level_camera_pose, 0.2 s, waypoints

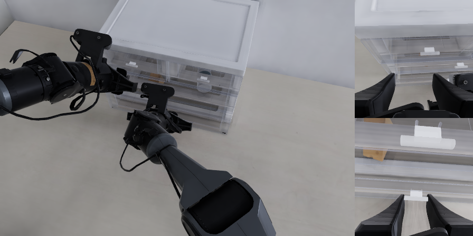R -32 663 442, 18 76 62, 97 -3 -23, 29. L -146 509 457, 24 71 66, 94 0 -34, 50. Camera 692, 0 83 56, 100 0 0
R492666360518576562597497477029 L464627364524571566594500466050

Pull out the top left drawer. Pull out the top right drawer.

R493666365516576563597498477054 L464627364524571566594500466051
